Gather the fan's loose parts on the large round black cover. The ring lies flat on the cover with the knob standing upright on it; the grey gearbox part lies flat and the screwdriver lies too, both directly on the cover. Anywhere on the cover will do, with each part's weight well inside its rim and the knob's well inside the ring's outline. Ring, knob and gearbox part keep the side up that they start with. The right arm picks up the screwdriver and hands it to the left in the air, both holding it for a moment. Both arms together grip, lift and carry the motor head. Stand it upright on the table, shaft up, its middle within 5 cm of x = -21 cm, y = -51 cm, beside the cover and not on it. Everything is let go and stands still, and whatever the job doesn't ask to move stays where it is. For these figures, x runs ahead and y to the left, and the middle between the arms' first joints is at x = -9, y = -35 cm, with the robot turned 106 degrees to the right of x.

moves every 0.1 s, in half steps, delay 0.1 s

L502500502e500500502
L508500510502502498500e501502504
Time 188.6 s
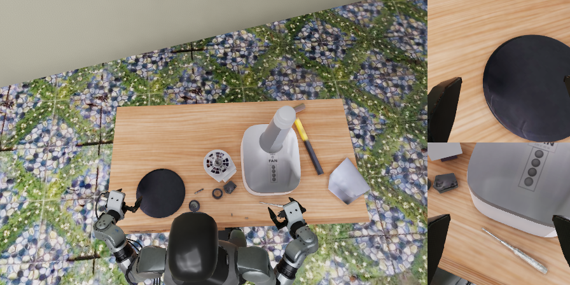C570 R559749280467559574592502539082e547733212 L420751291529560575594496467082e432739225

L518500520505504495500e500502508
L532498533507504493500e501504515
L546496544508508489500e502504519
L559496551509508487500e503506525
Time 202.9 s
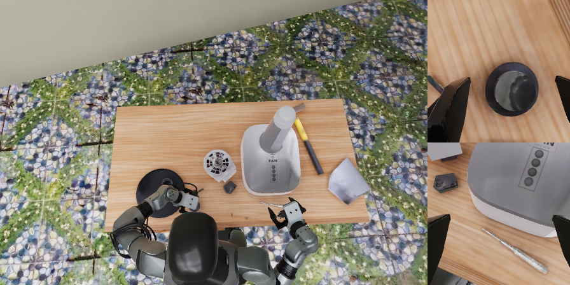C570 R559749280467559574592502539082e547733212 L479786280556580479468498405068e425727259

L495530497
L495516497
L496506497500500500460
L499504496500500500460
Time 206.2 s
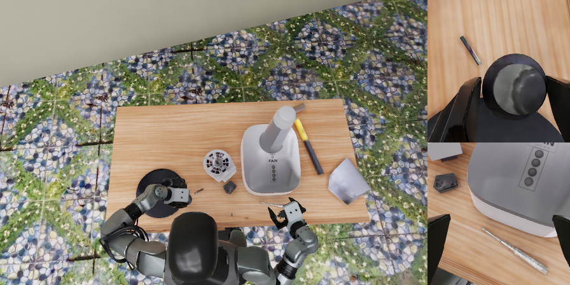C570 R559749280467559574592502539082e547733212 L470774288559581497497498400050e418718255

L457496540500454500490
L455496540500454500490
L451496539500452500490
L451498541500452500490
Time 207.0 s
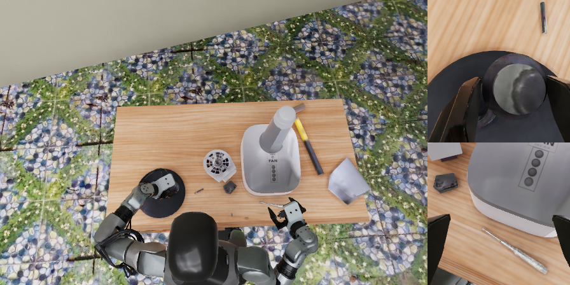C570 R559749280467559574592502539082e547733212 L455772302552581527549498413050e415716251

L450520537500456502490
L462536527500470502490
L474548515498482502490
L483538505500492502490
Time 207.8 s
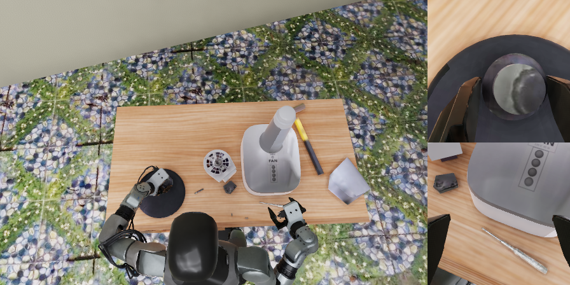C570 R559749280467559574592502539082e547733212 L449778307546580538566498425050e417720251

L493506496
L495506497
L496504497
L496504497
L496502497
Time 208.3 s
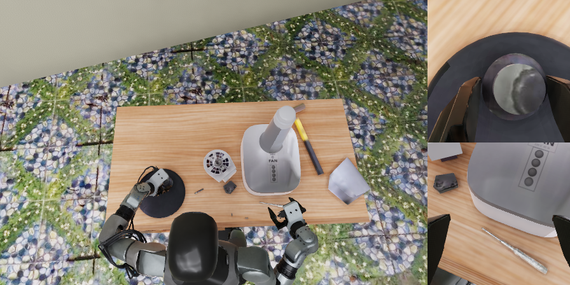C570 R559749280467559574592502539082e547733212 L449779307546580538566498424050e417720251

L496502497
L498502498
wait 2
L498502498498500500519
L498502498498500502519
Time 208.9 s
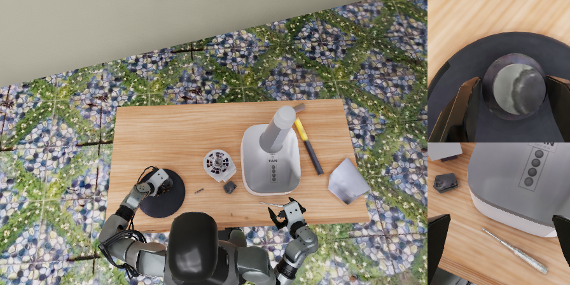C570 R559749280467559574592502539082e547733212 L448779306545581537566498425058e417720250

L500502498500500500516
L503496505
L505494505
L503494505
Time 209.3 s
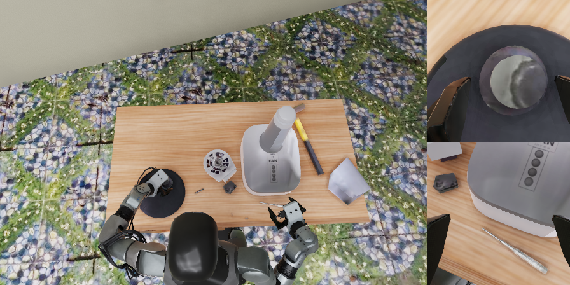C570 R559749280467559574592502539082e547733212 L448780306545581537566498425067e416720250

L501496504
L501466504
L502438502
L529422496503498496500
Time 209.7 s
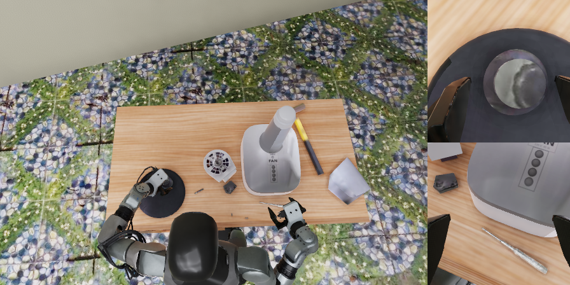C570 R559749280467559574592502539082e547733212 L447775307544581538565500424067e416719250

L562426486504494491500
L597462475507492487500
L613496468509490486500
L625518467511488484500
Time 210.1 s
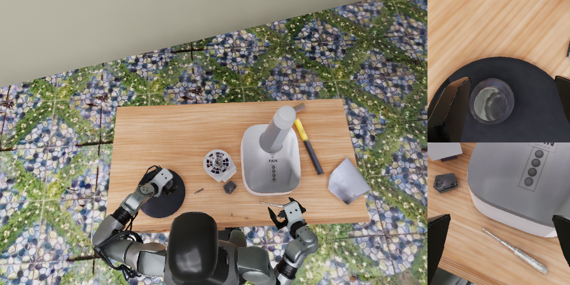C570 R559749280467559574592502539082e547733212 L461767304547577544569500427067e416719249

L623520468513488484500
L622522464513488486500
L617524465515488489500
L617524465517488489500
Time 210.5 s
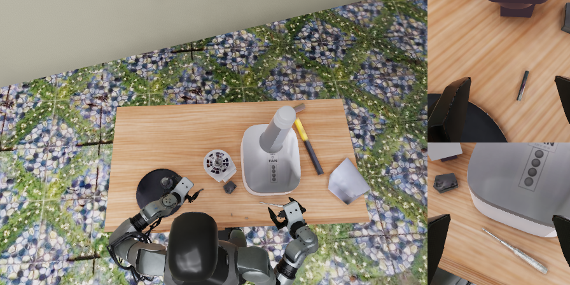C570 R559749280467559574592502539082e547733212 L483770299550568554574498433067e425732248

L617524465517490489500
L616526465514490491500
L616528465514490491500
L594524468512494492500
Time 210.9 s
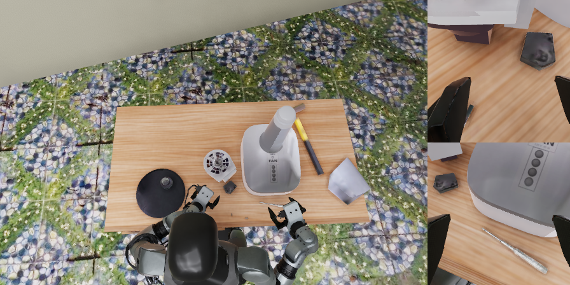C570 R559749280467559574592502539082e547733212 L503774295550558564580498440067e438742245

L575518473509496494500
L541512480
L526504483
L511502486
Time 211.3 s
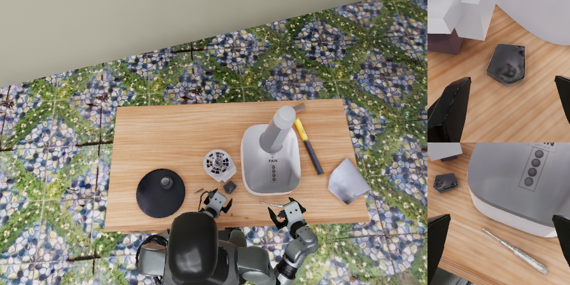C570 R559749280467559574592502539082e547733212 L510777293549554568582499442067e447745243

L513498486
L513498486
L513498486
L511498488
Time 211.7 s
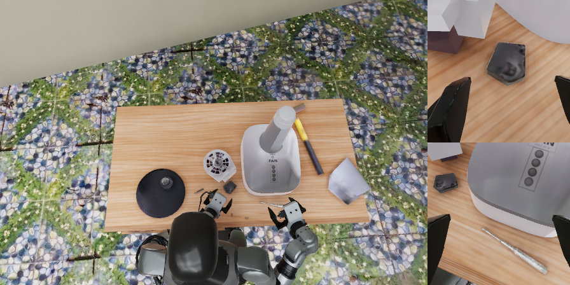C570 R559749280467559574592502539082e547733212 L511777292549554568581499442067e447745243

L508498491
L505498497
hold
hold
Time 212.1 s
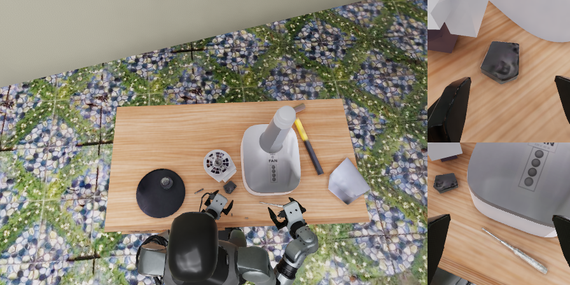C570 R559749280467559574592502539082e547733212 L512777291550554567581498441067e449745244

hold
L509522518
L517544536
L515544538
L510548541
L514552544
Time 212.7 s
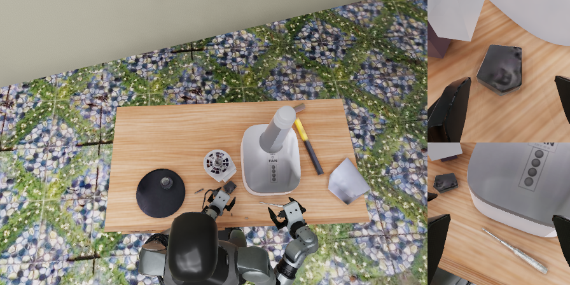C570 R559749280467559574592502539082e547733212 L515783296550554567581498441067e453745246

L516548542
L507544534
L498528520
L494516511
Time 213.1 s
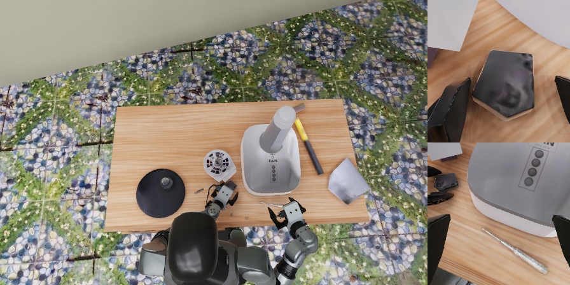C570 R559749280467559574592502539082e547733212 L518790302550554567581498441067e459744249

L494504507502500500460
L495504503502500502460
L496504501502500502460
L496504501500500502460
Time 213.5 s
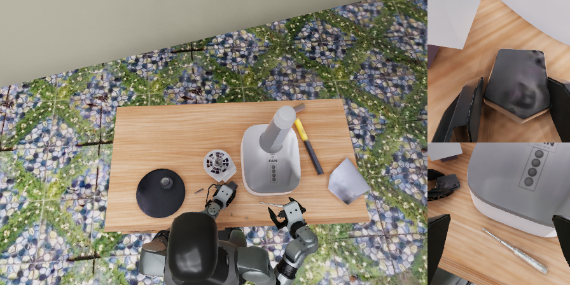C570 R559749280467559574592502539082e547733212 L518790302551553568581498441047e460744249

L498504500500500502460
L498504500500500502460
L494488489
L491474476
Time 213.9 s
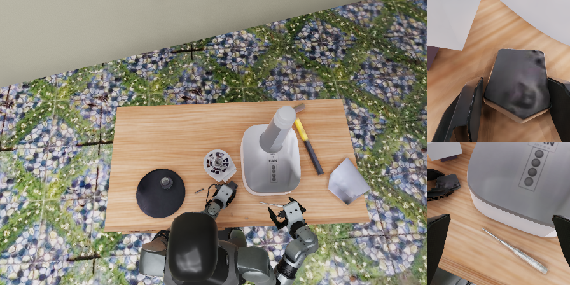C570 R559749280467559574592502539082e547733212 L517789302550554568581500441047e457745248

L488450457
L492432449
L497432454502502492490
L501442464501502494490
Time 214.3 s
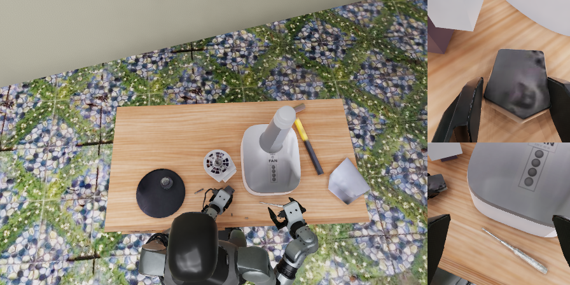C570 R559749280467559574592502539082e547733212 L514782295549555568581501441047e452745245

L504464480
L504480491
L505490497
L505494497
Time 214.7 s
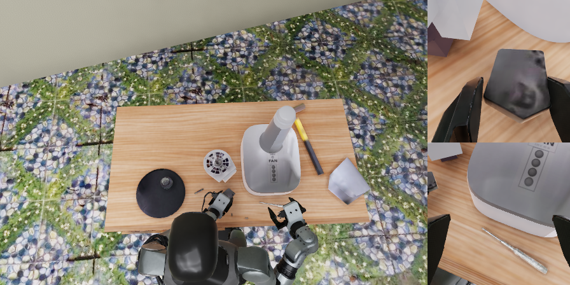C570 R559749280467559574592502539082e547733212 L514779292550554568580501440047e450745244

L505494497
L504494499
L504492499
L502494500
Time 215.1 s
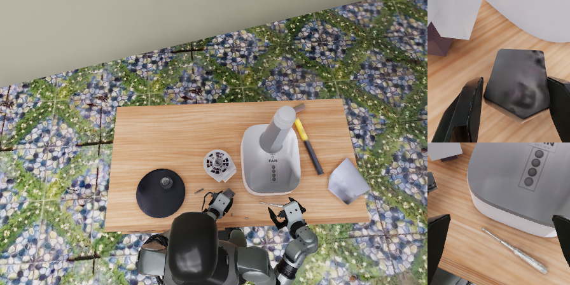C570 R559749280467559574592502539082e547733212 L514778292550554568580500440047e450746244

hold
hold
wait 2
R506508499495492495500 L480500498
R510518500490484488500 L460500496500502500490
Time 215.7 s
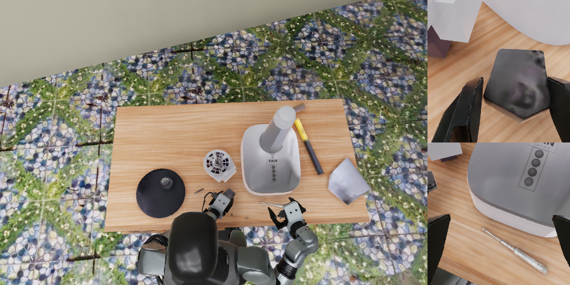C570 R559749281467559573592502540082e548732213 L514778292550554568580499440047e447745243

R516528499484474480492 L434498495500504498490
R521534498482472478492e551462500 L422494494501506496490
R523538499481468476490e555454503 L413490494501506496490
R518538500480468478494 L413488494501506496490
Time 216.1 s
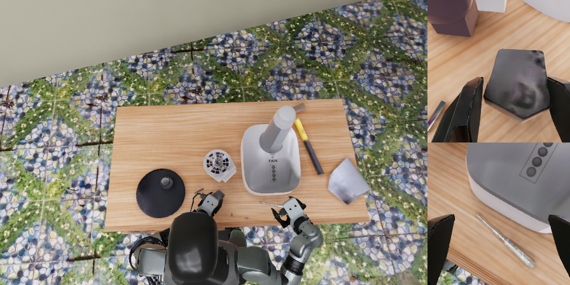C570 R562755280463573558581494558071e556727215 L497779290551555566579500438047e434741240

R516536501482468478492 L415488495501506496490
R523536499481468476495 L413488496501504494490
R525536497479468473493e540462525 L411490498501504494490
R526536495479468473495e539458526 L408490500503504496490
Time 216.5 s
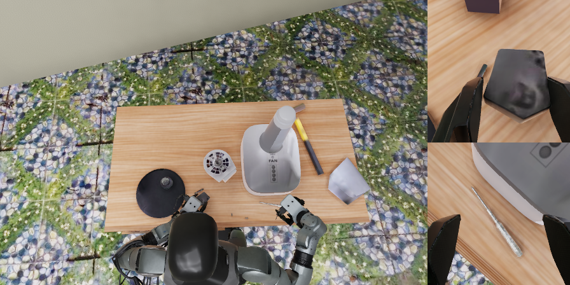C570 R565760280464582544569492572064e562722218 L483778288554555564577499436047e424733236

R526536495479468475493 L406490499503504496490
R521536498480470478495 L402492500502504498490
R527534499481470474492 L400492502504504499490
R527536495479468473494 L399494504504504499490
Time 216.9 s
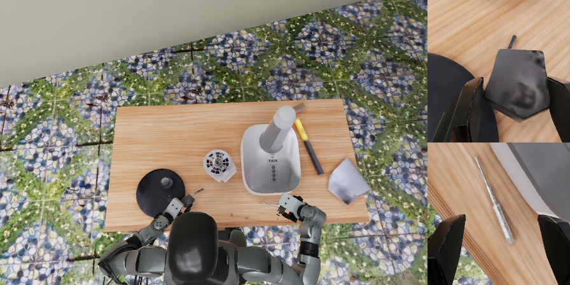C570 R569766280470592527552492585055e567717223 L467778286558554561574497433047e416724232

R530536494479468473492e518476540 L398496501
R532536494479468473495e516476542 L395496503504504501490
R532536494479470473493 L412514502
R529536498481470476495 L430530504
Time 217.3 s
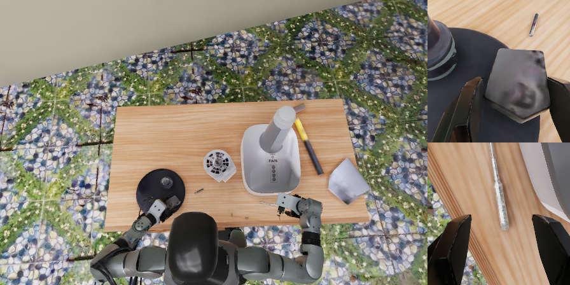C570 R573772279480597510533496594046e570714230 L452778285561552560572496430047e414720231

R527528495482476478495 L454540503
R526522493486480481500 L467538503
R520512494491490486500 L477526501499500506490
R515502499498496491500 L482516498498502508490
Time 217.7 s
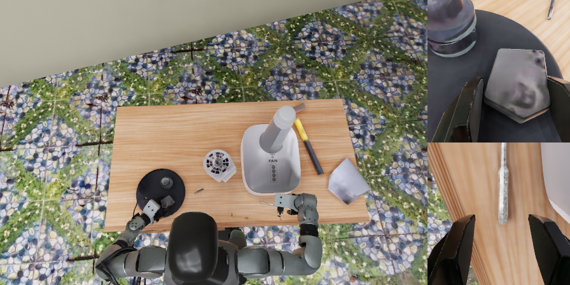C570 R576777278490599500520502598042e570714235 L448784286561551561572496431047e416724230

R510496502 L484508497499502506490
R509494506 L488504500
R509494506 L488504500
R509494506 L488504500
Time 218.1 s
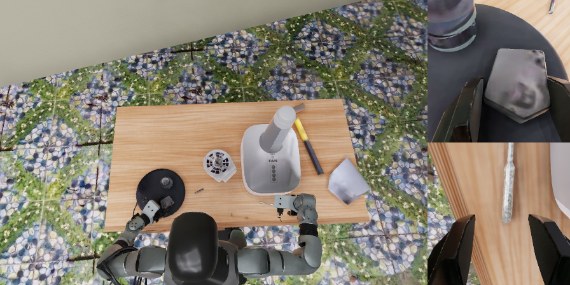C570 R576777278490600499519503598042e570714235 L448784286561552560572496431047e416725231

R509494506 L490502500
R505496503 L492502500
R504498503 L494502501
L496502499
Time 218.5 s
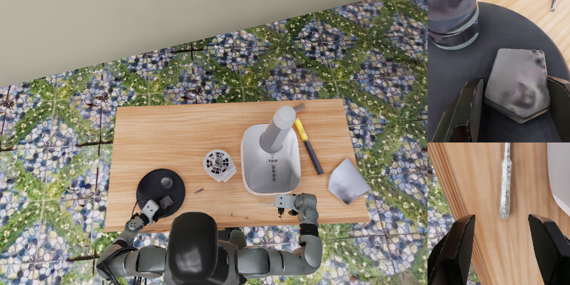C570 R577776278491600500520502598042e570714235 L447784286560552560572497430047e416724231

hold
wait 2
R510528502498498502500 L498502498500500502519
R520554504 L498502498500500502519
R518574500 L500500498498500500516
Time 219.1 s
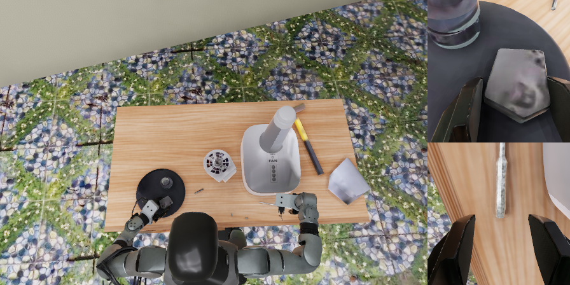C570 R578779281491600502520500598042e569716238 L447784286560553560571498430062e416724231

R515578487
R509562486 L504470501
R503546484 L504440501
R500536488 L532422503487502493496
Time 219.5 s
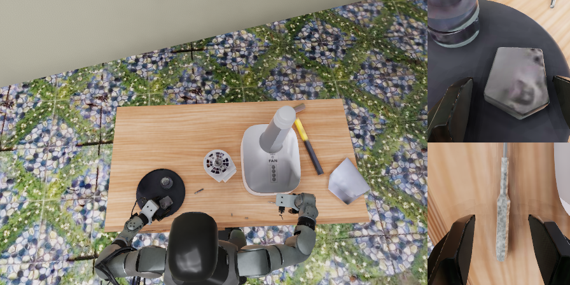C570 R580790280491600501520501598042e565720244 L446781284559556558571498430064e414720232

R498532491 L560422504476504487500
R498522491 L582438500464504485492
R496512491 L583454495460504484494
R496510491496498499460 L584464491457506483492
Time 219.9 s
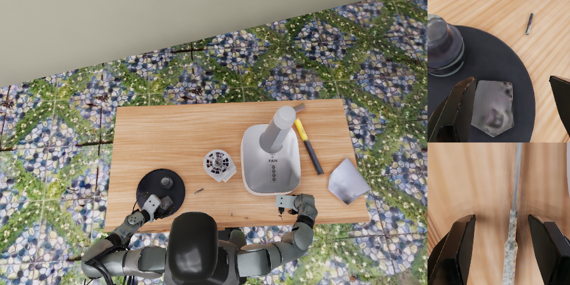C570 R581792281491600501520501598034e564721246 L458769285565562545568479430055e410710236

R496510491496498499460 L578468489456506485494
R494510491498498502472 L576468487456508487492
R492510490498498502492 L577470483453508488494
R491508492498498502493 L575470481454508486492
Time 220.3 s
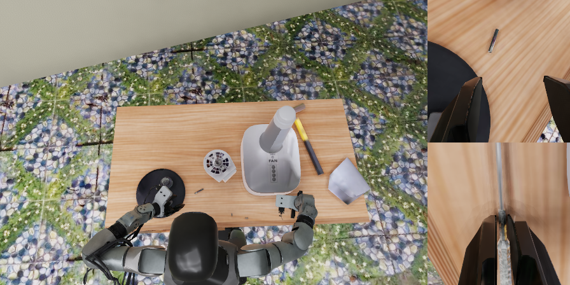C570 R581792281492600501519501598008e564721246 L469764285570566529564461434046e411711242

R492510490496500501493 L573472480453508488494
R492482490 L557478481461506490494
R492456490 L544482486469504494500
R488442498 L522490490482502496500
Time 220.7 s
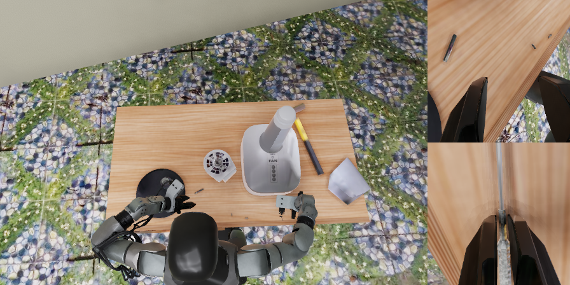C570 R582789278494600498519503598007e566720243 L479760283574566510559443443039e414715250

R485440513505498505493 L513492497493502496500
R487464512 L504494501
R491482506 L505492505
R491496502 L505492505
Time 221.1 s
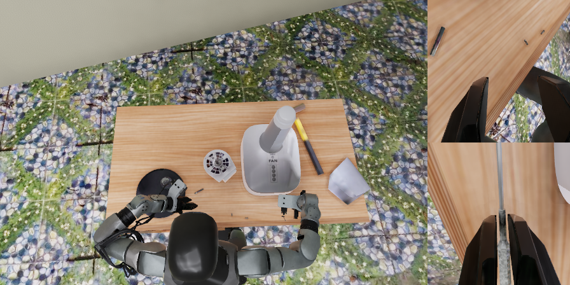C570 R581783280493600500519501598007e568717240 L480761282574567508559441444039e415716251

R492498500 L505492505
R494500499 L505492503
R496500499 L505494505
L504496503
